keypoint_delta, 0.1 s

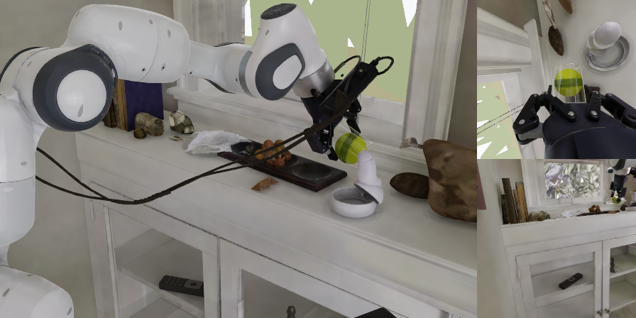R 226 456 1167, 45 86 24, -65 50 -57, 78. Camera 550, 0 38 92, 100 0 0

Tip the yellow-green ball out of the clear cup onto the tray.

R504503500466527478521482517
